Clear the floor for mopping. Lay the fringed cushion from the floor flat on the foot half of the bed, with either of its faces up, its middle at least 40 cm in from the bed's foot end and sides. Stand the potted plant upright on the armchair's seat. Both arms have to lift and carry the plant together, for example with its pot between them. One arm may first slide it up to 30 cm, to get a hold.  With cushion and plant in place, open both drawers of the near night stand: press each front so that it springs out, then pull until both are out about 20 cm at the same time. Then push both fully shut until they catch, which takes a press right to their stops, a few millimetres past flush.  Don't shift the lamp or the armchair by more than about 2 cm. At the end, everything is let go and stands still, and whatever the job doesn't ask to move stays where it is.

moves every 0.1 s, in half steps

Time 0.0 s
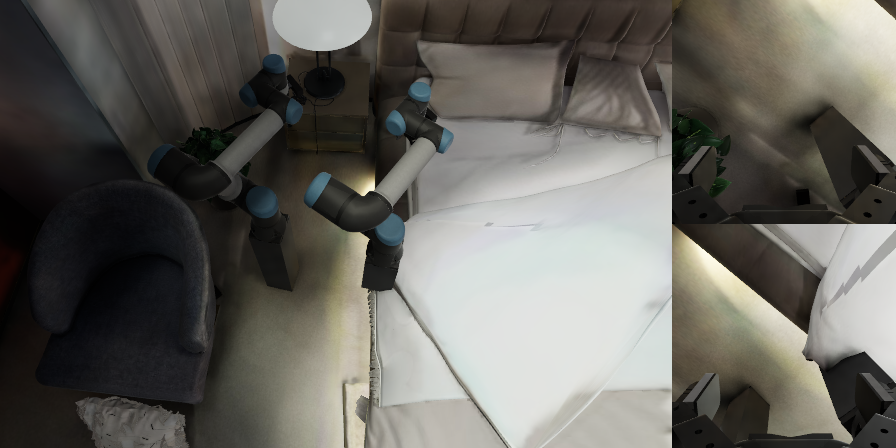C563 R568870522497600497558499419085 L448865552502600501556500417085

R511506505 L489502491496498501500
R521512509498502500500 L479502483492496501500
R545526522494504503500 L455504464482490502500
R563536530490504503500 L436506448474486504500
R582544537490504503500 L409510424465478507500
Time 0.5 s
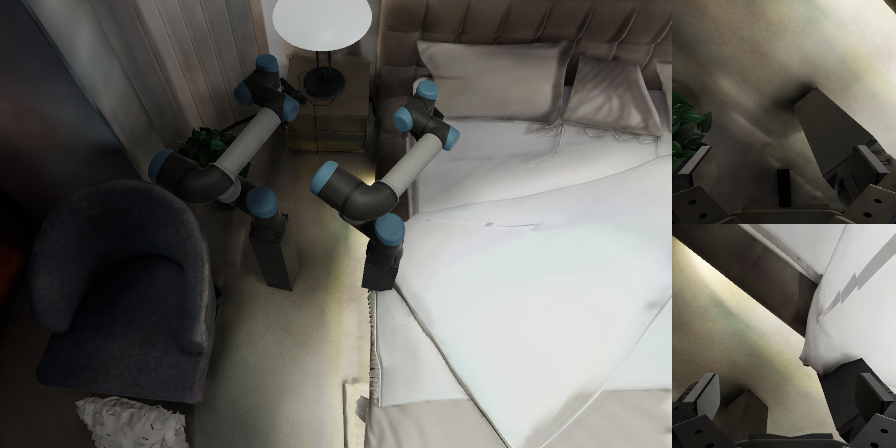C563 R576875526496600494557497418085 L439866545500599489561491422085

R586546539492504503500 L395510409459474508500
R590548540494506503500 L383510395454468506500
R590550540496504503500 L380508391454464506500
R590550538496504501500 L381506385456458504500
R590550538 L383506383456454504500
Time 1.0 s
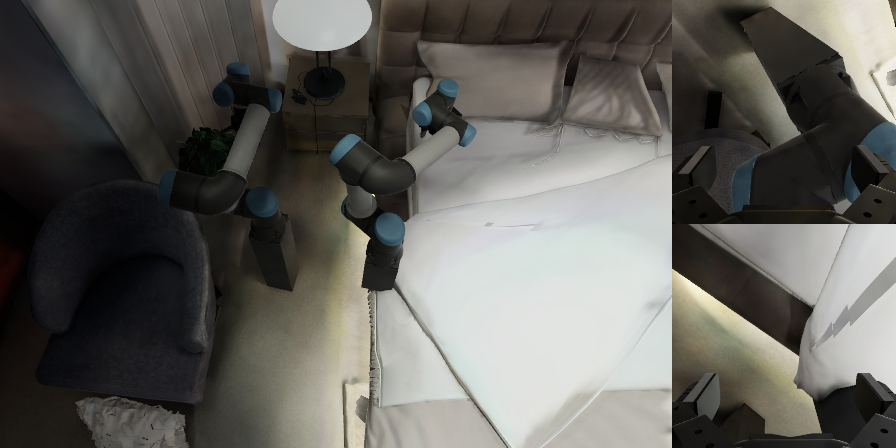C563 R597886536494599490554495416085 L412868521503590456581472448085

R590550538498504500500 L389502380458448502500
R590550538 L390502378460444501500
R590550538502504502500 L396500375464440499500
R590550538 L400500372467438496500
R590552538504502499500 L409500369473438496500
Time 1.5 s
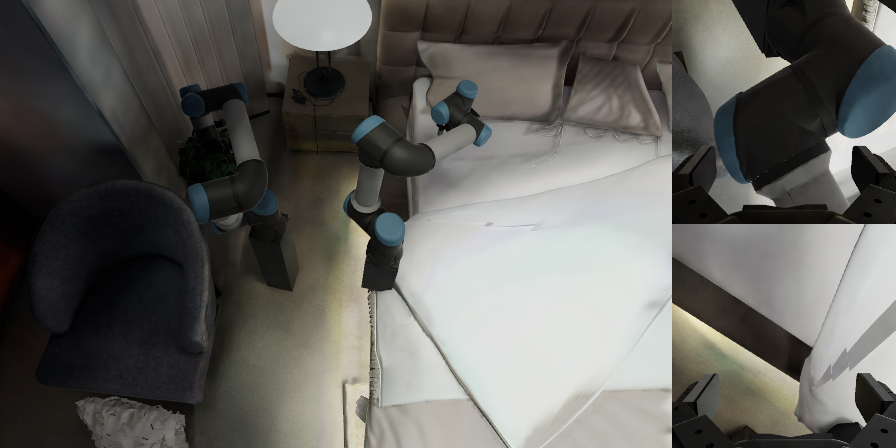C563 R617896545494599492552496415085 L388868493529574439593463499085

R590552536 L413500369479438495500
R590552536504502497500 L423504365483438496500
R592552536504502497500 L426508361485438496500
R590554536506502497500 L436514355490442497500
R590554536508500497500 L439518353494442499500
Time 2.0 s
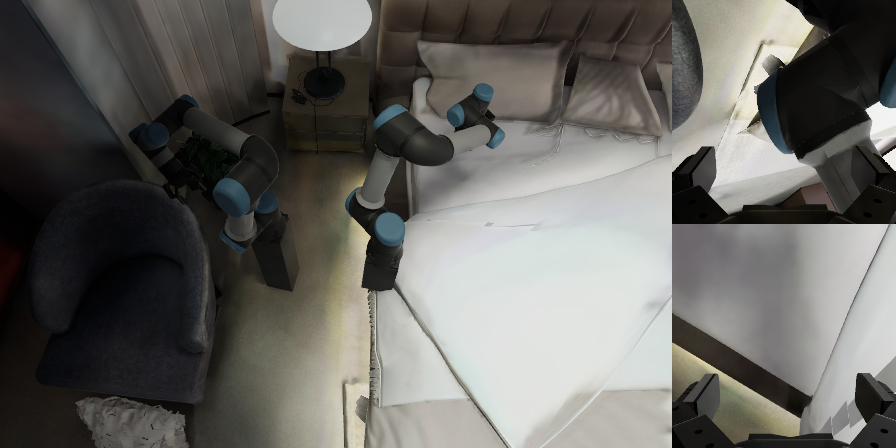C563 R638908554496600495552498414085 L371870461558566453580463547085

R585550535507500495500 L445526352496446503500
R581548531507500495500 L445530352497448505500
R560536522 L449538351499454506500
R542528514504500499500 L450542353499456508500
R519514505 L454550353501460510500
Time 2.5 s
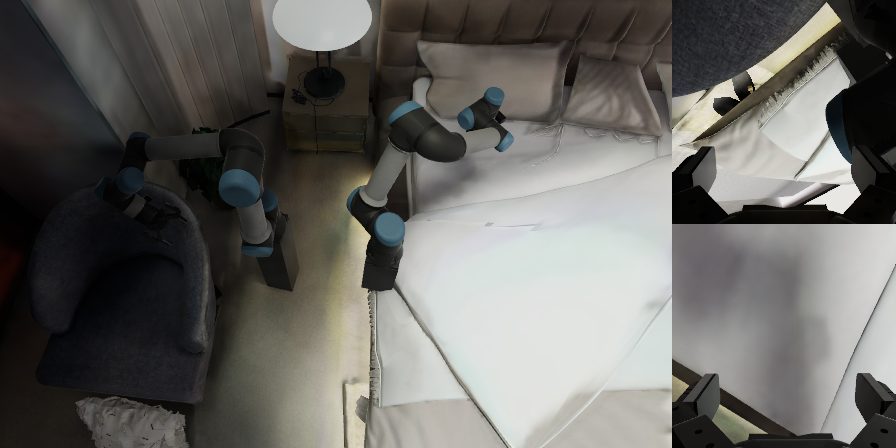C563 R652916560500600500552500414085 L358877428568569477558468575085

R508510501 L454552355500462512500
R500504498 L456558355500466514500
R500504498 L458562356500468514500
L460568356500470516500
L464570358500472516500
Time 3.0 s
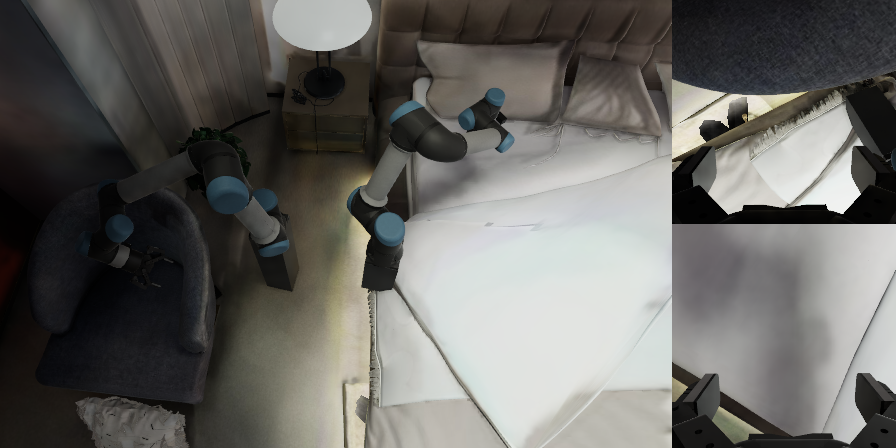C563 R653916560499600500552501414085 L348891395563578495540474588085

L467574359500474518500
L469578359501476520500
L471582361499476520500
L473586362499478522500
L476588366499480522500
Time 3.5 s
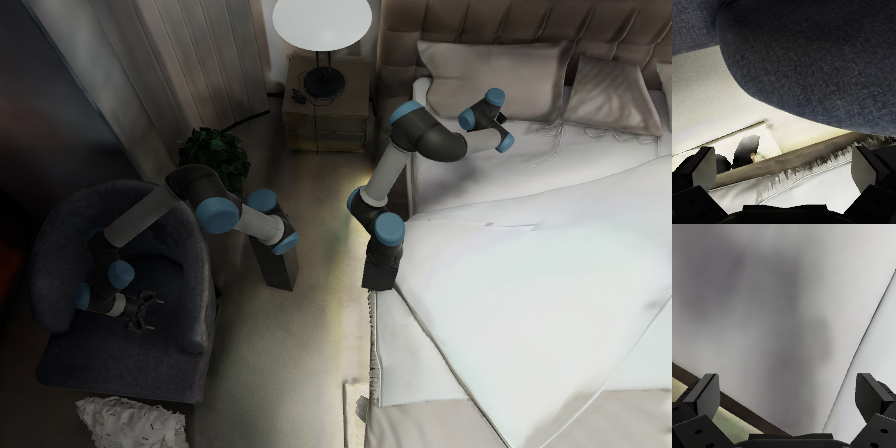C563 R653916560499600500552501414085 L340909363548587505526480594085

L476592366499482524500
L476594368499482524500
L476598368497484525500
L476598372498486527500
L476600372496488527500
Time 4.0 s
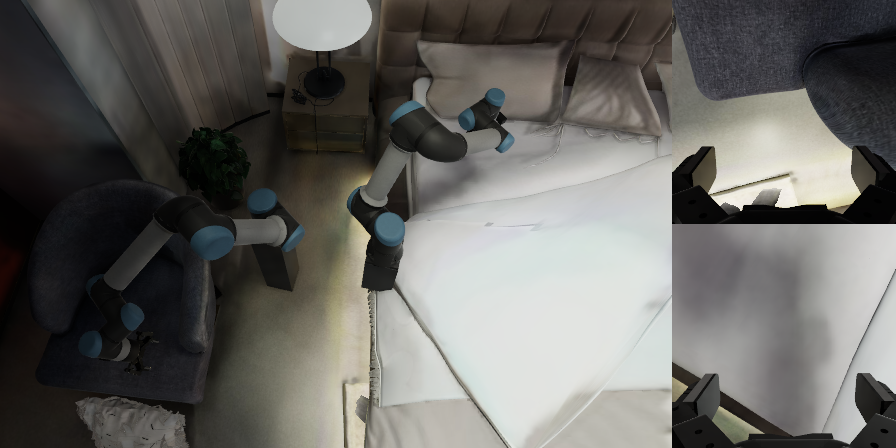C563 R653916560499600500552501414085 L334930332528596507518487598085

L477602374496490529500
L477606374494492529500
L479608376492494529500
L479610378492496529500
L484616381490498530500
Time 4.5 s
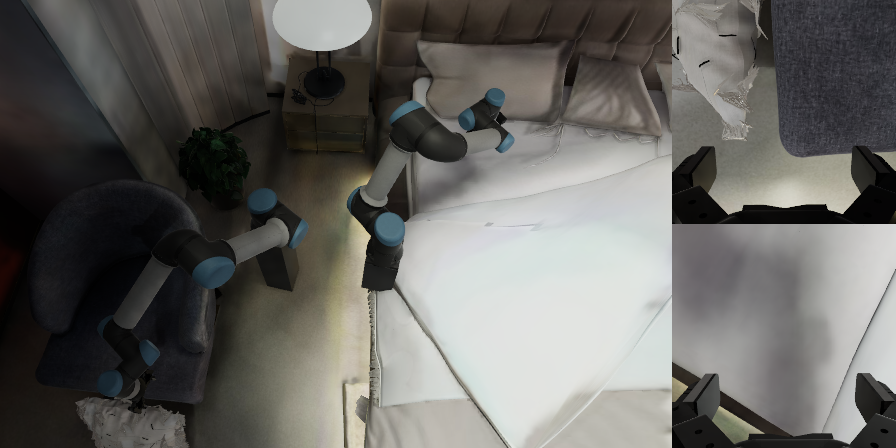C563 R653916560499600500552501414085 L328953303504600502514497599085

L485620387490500530500
L491628402489500526500
L492632414491500521500
L498622444494500513500
L499608464495502509500
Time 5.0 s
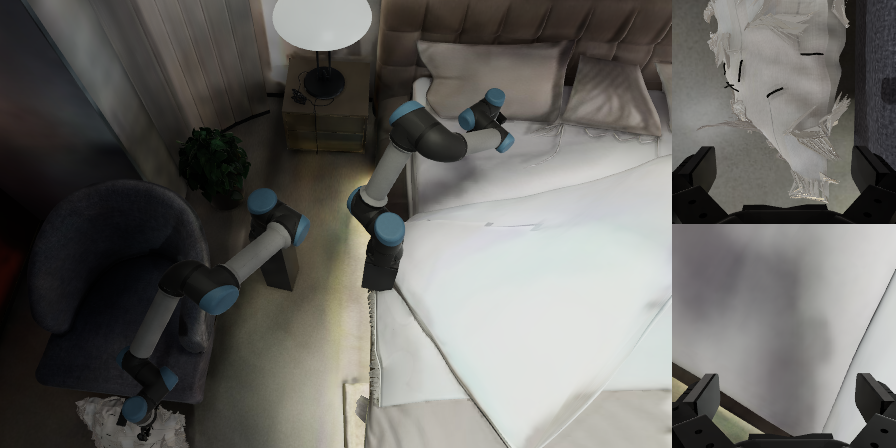C563 R653917560499600500552501414085 L325980283487599494514508599085

L502578488
L503556494
L504528501
L504516501
L504508501
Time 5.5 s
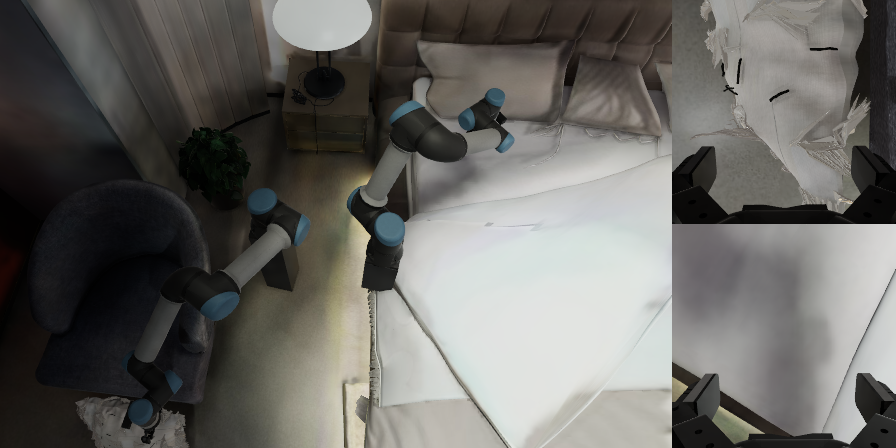C563 R653917560499600500552501414085 L324988282485599493515509598085

L504508501
L504506501
L504504501
L502504502
L502504502
hold
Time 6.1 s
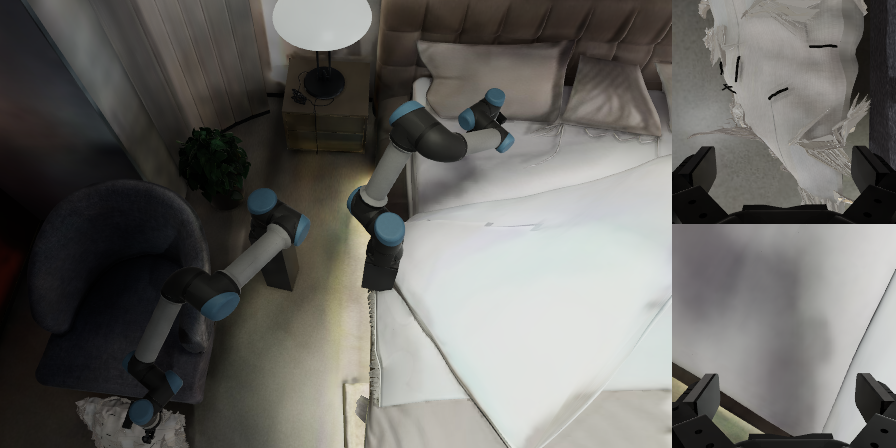C563 R653917560499600500552501414085 L325989282485599493515509599085

hold
hold
L503514504
L503526506
L504550512500498500500
L504566514
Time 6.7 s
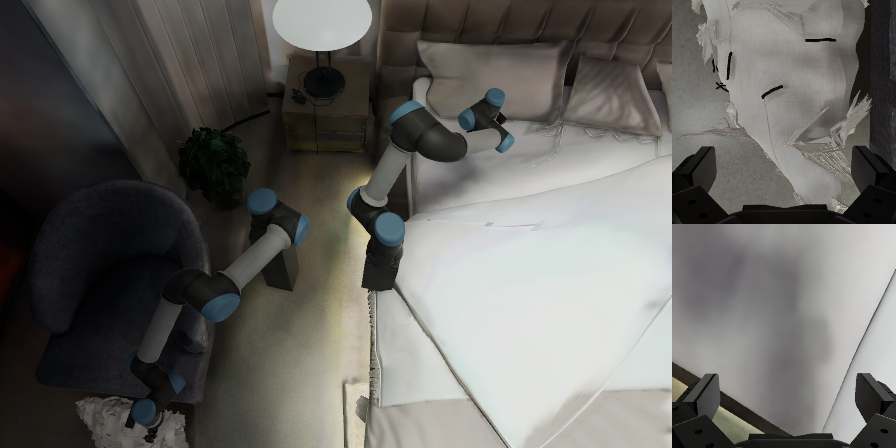C563 R653917560499600500552501414085 L326995283485599493514509599085

L504568512
L501558508
L498550502
L496550501
L494542499
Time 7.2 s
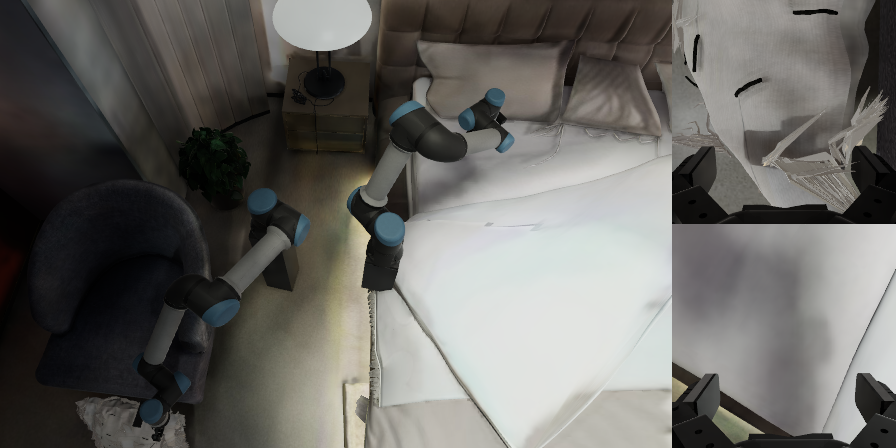C563 R653917560499600500552501414085 L327999284486599494514508599085

L496536499
L494518499498498502460
L494506499498498502460
L494496499500500500460
L496496499500500500460
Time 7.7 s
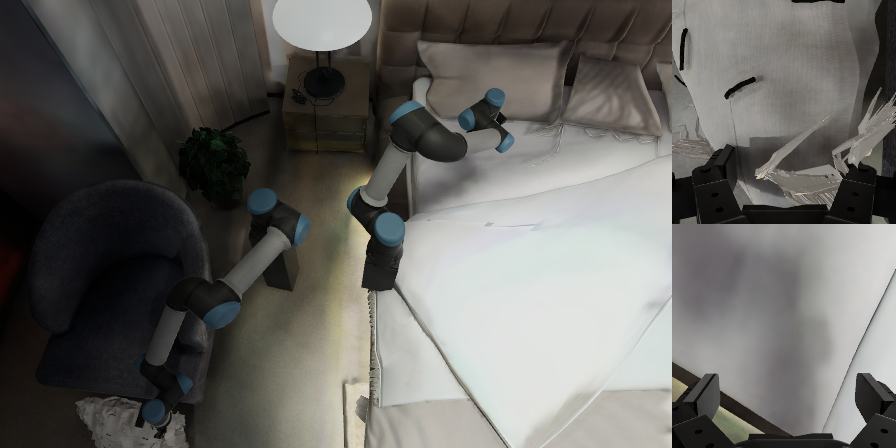C563 R653917560499600500552501414085 L326999284485599494513508599049

L496496499500500500460
L496498501498500500460
L498498500500500500470
L498498500500500500482
L498498500500500500484
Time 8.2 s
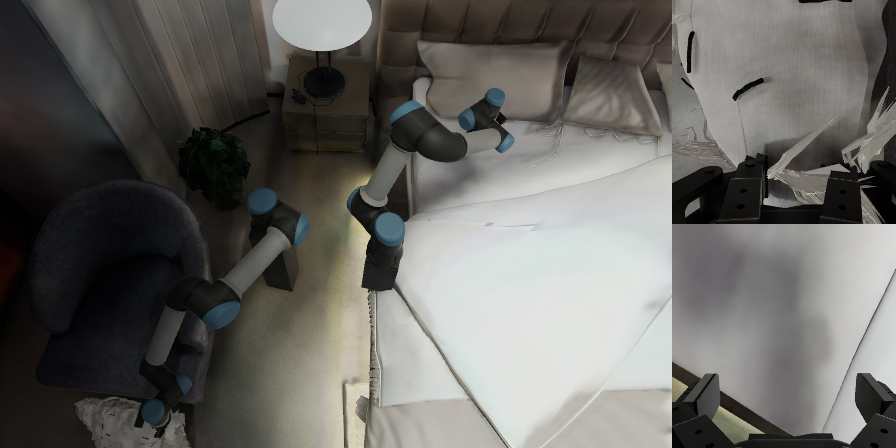C563 R653917560499600500552501414085 L326999284485599493513509599016

L500500500500500500484
L500500500500500500484
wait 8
L499486496
L499472492
L498444484
L499424476
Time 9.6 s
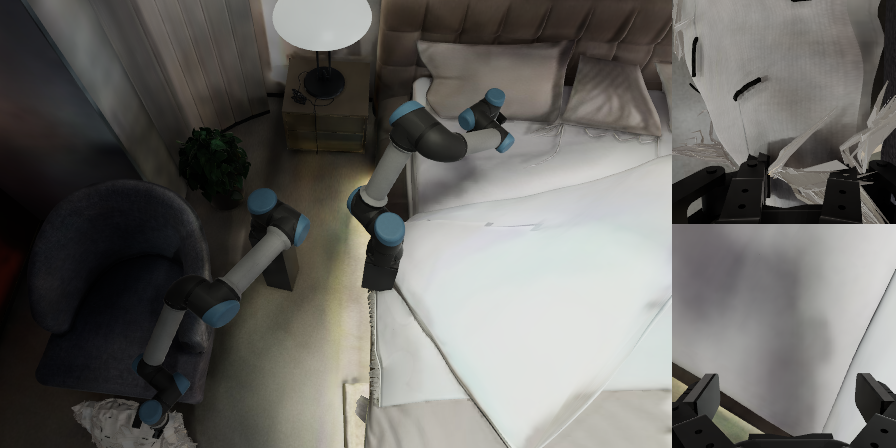C563 R653917560499600500552501414085 L326999283486599494513508599014

L508402469
L517394463500496500490
L545378458499494496490
L564368455501490494490
L591362455501490492490
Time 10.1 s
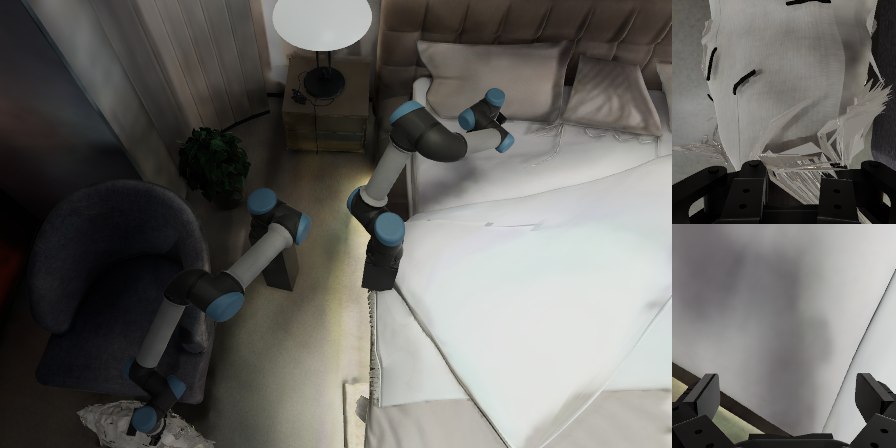C563 R653917560499600500552501414085 L334982276489599495510506599013

L601366458501490494490
L612372462501494492490
L616376464501496492490
L621380467503500492490
L623380469503504492490
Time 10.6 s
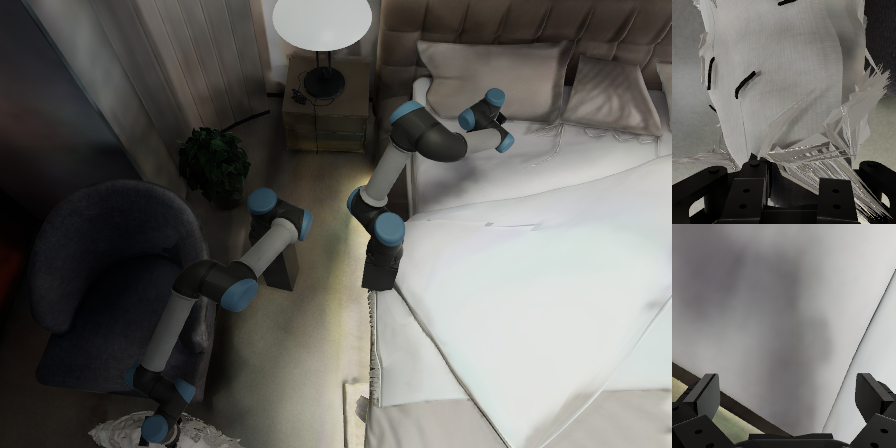C563 R653917560499600500552501414085 L359956270496600498507502600012

L623380471503510492490
L623380471501514492490
L623380471501522492490
L623378471501528492490
L621376471501538494490
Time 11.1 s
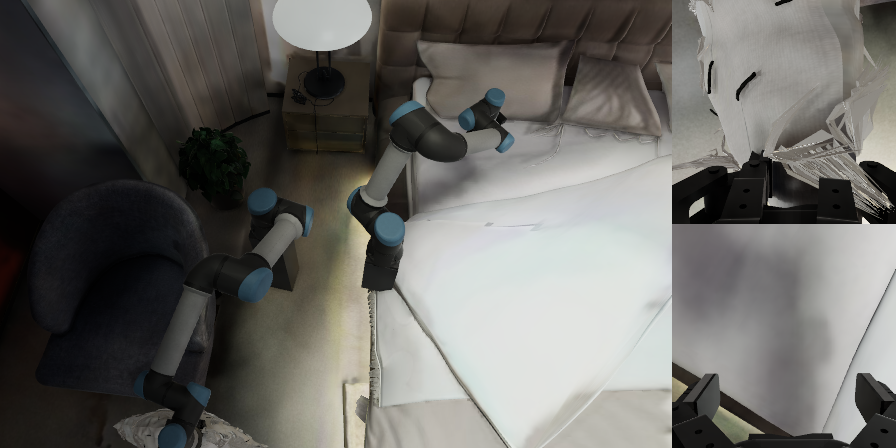C563 R653917560499600500552501414085 L387932265503600502523497597012

L619374470501544496490
L619374472502552498490
L620374474504558497490
L618378478504562497490
L616382480502564498490
